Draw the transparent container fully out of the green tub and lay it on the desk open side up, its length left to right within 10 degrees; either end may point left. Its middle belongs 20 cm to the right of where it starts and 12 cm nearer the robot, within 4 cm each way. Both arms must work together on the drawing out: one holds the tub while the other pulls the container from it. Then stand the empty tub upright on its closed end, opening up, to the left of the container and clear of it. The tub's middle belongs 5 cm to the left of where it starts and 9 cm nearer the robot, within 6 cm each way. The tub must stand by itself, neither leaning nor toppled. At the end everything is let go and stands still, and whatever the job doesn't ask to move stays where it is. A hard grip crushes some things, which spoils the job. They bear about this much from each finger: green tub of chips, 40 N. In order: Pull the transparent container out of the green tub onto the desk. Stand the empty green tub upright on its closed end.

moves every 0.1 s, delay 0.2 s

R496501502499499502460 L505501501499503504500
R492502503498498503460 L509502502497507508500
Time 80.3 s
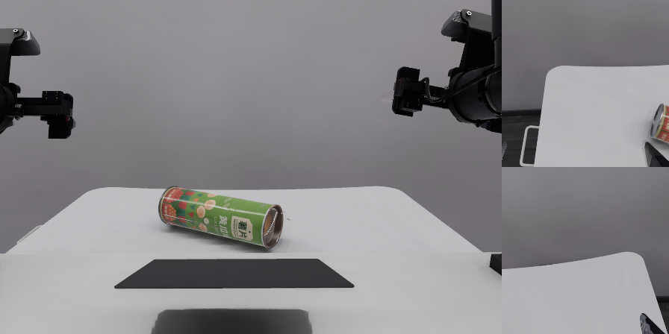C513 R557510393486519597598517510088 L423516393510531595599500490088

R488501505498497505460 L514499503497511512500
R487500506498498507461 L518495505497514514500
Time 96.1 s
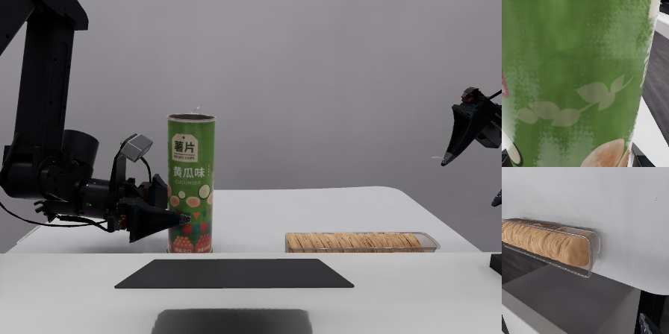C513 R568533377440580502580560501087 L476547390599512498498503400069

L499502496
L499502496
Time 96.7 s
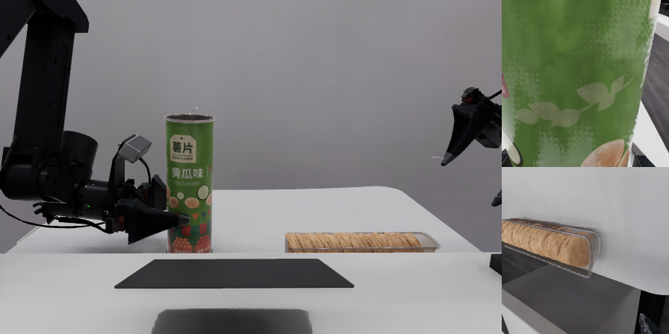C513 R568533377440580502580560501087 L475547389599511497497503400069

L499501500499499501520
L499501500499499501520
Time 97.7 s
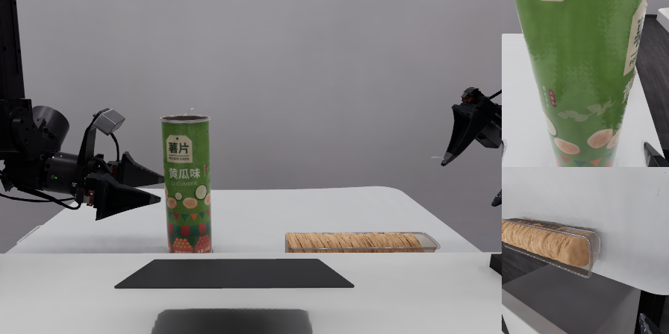C513 R568533377440580502580560501087 L464537390597521510510502401087

L492488498500497502500
L497494500
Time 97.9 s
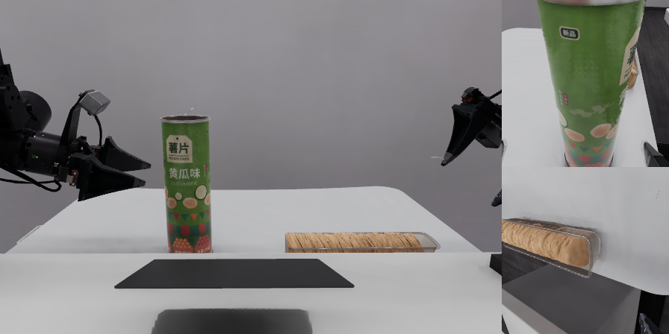C513 R568533377440580502580560501087 L459533390595526515515501401087

L499497501
L500497501
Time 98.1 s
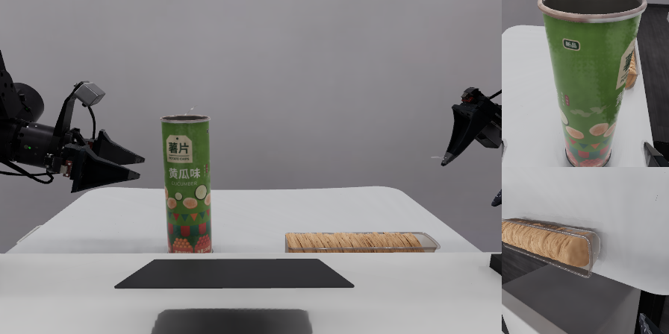C513 R568533377440580502580560501087 L458531389595527516517500401087

L500496502
L500496502
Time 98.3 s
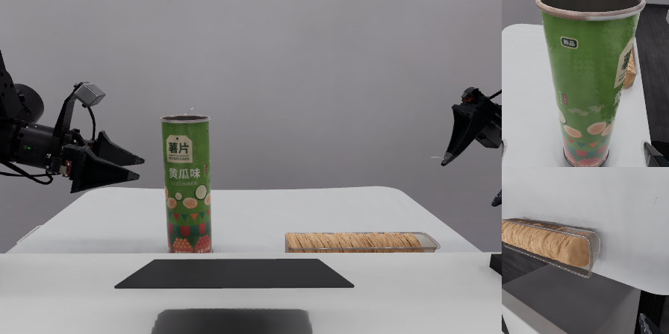C513 R568533377440580502580560501087 L458531389595528516517499401087

L500497502
L500498501
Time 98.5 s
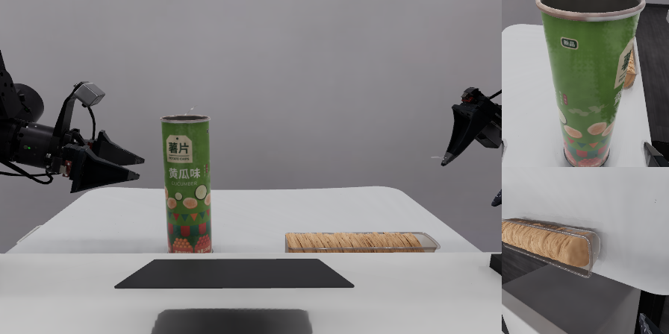C513 R568533377440580502580560501087 L458531389595528516517500401087

L500498501
hold
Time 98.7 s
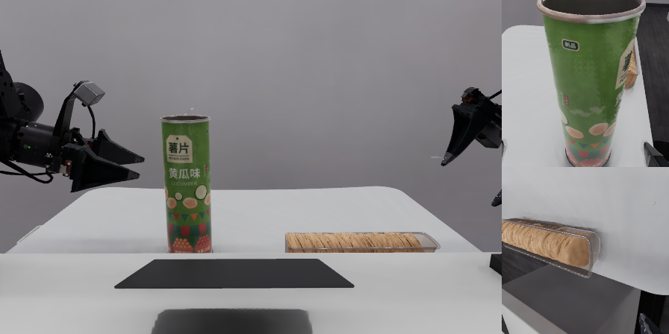C513 R568533377440580502580560501087 L458531389595527516517501401087

hold
hold
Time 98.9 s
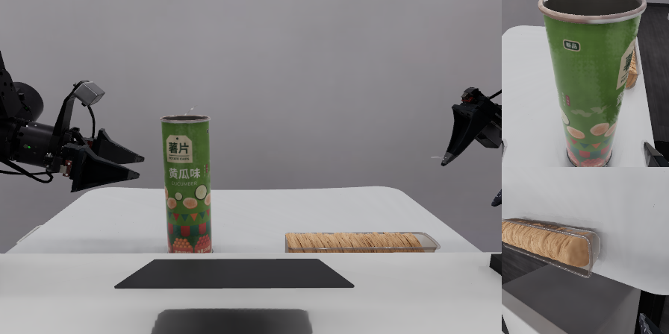C513 R568533377440580502580560501087 L458531390595527517517501401087

hold
hold
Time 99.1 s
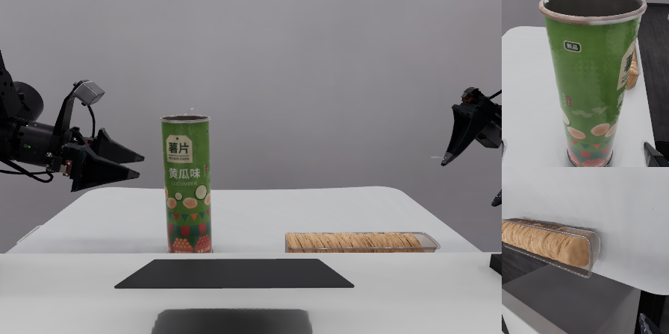C513 R568533377440580502580560501087 L458531390595527517517502401087

hold
hold
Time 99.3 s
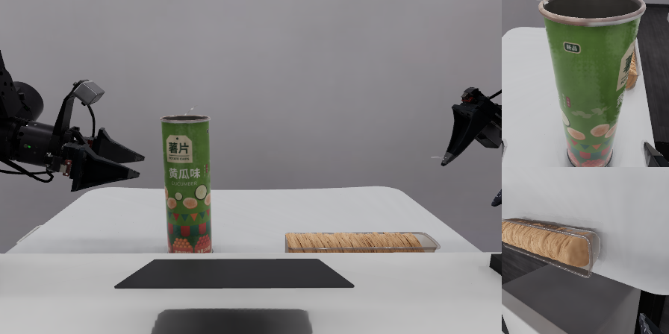C513 R568533377440580502580560501087 L458530390595527517517502401087

hold
hold
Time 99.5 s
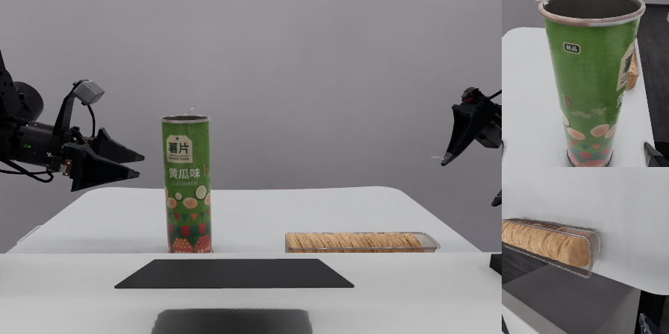C513 R568533377440580502580560501087 L458530390595527517517502401087

hold
hold
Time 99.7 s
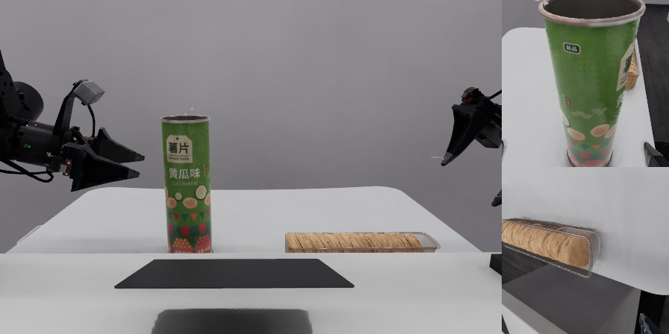C513 R568533377440580502580560501087 L458530390595527516517502401087

hold
hold
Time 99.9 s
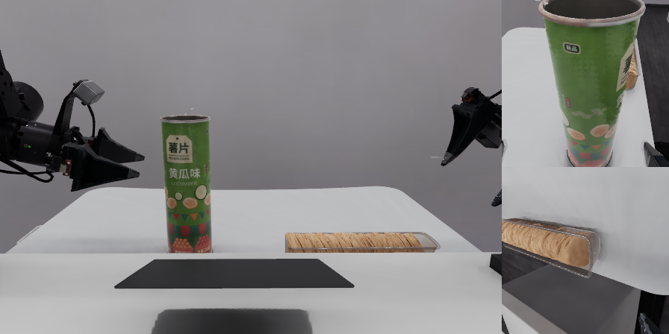C513 R568533377440580502580560501087 L458530390595527516517502401087

hold
hold
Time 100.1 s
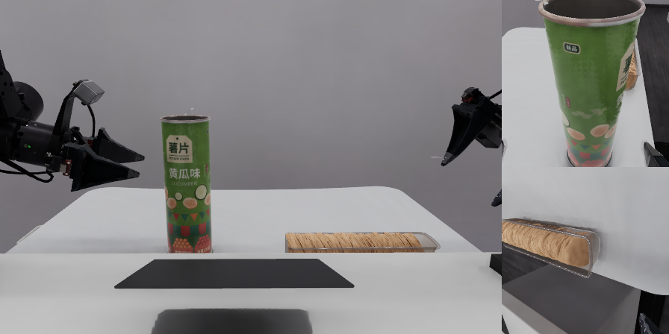C513 R568533377440580502580560501087 L458530390595527516517501401087

hold
hold
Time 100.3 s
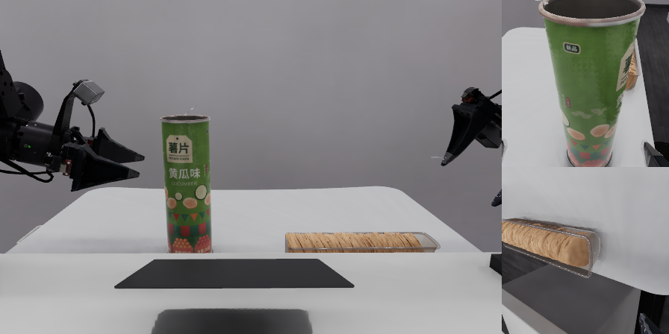C513 R568533377440580502580560501087 L458530390595527516517501401087

done
